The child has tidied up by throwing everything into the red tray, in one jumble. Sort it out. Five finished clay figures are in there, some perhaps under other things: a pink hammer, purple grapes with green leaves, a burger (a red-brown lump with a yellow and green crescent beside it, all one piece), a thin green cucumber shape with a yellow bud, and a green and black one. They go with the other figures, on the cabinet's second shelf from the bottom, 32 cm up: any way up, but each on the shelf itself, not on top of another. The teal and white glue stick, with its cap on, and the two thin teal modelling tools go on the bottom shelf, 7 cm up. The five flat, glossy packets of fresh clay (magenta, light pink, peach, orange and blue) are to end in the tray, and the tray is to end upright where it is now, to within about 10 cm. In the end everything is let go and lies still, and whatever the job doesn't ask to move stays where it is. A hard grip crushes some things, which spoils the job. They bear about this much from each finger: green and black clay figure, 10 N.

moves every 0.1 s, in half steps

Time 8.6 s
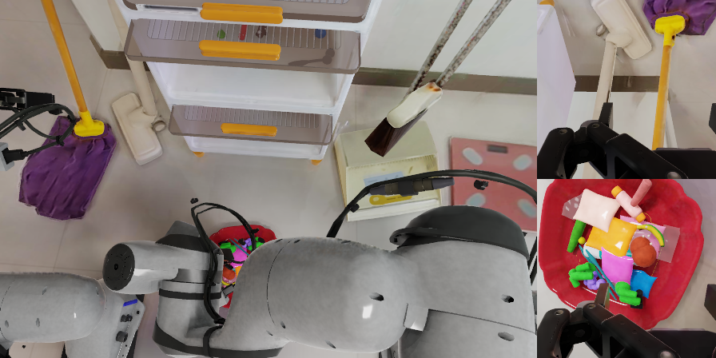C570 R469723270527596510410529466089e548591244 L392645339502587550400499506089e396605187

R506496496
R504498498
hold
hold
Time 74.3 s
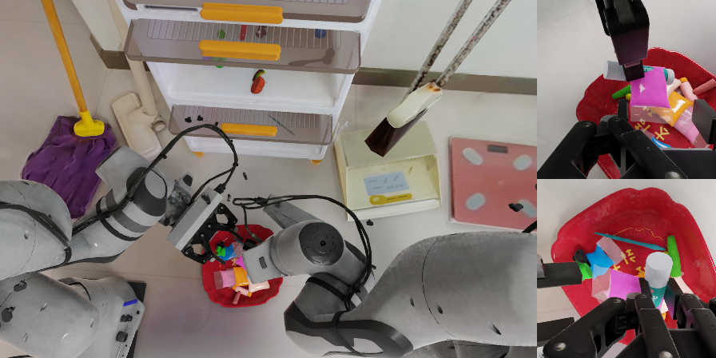C570 R497723274471596505587528460021e583578243 L481717279563567459440507420063e406577244

L504510502
L502508502
L502508502
L502506502
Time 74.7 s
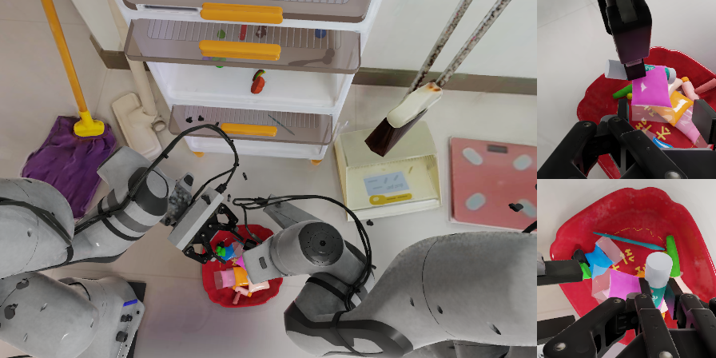C570 R497723274471596505587528460021e583578243 L481717279562567460440508420063e406577245

L502506500
hold
hold
hold
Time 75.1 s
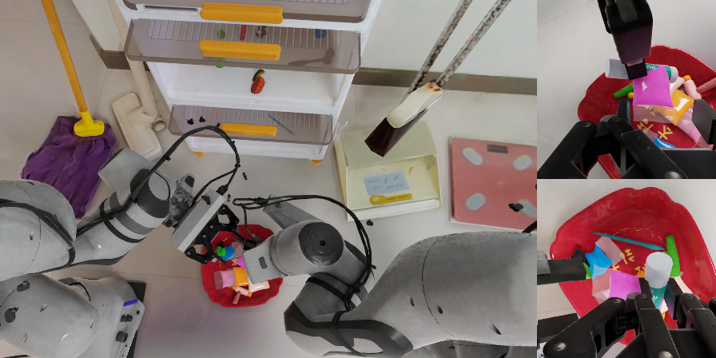C570 R497723274471596505587528460021e583578243 L482718279562568461440508420063e407577245

hold
hold
hold
hold
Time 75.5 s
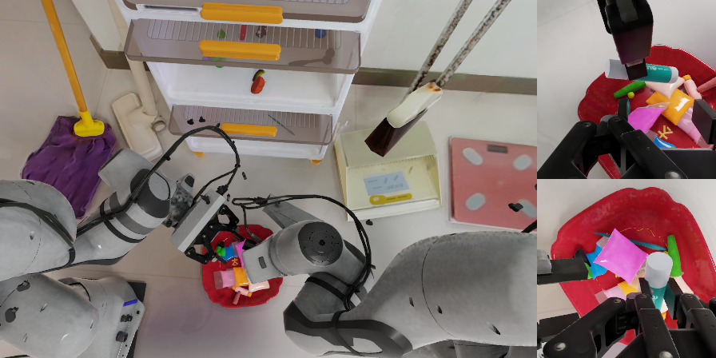C570 R497723274471596505587528460021e583578243 L482718279562568461440508420063e407577245

hold
hold
hold
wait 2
R500496502498508498490 L488482507
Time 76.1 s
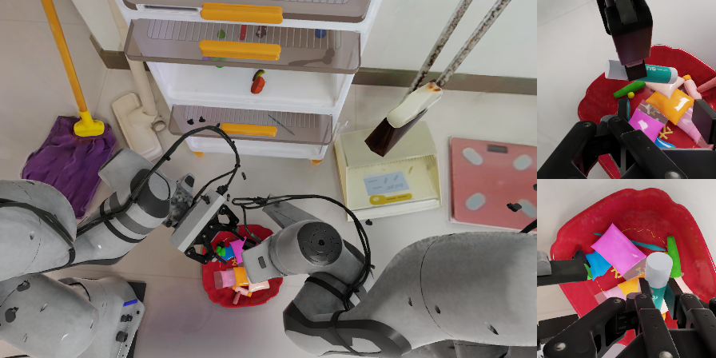C570 R497723274472596505587528459021e582578243 L482718279562568461440509420063e406577245

R500492504496514498490 L479464511
R502488508494522494490 L465440524506500502525
R505484514492526493490 L454420535512502505525
R505482516492526493490 L452416533516502507522
